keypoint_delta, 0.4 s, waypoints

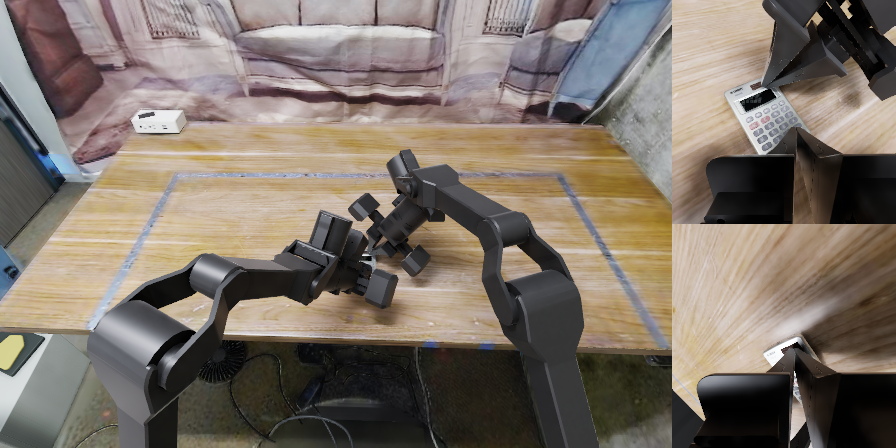R 64 610 502, -44 89 14, 68 43 -59, 0. L 49 609 437, 52 70 49, 80 -20 -57, 0. Camera 630, -1 72 69, 100 2 0

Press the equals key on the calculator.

R498505501504502495504501494 L501491503498503496498504496
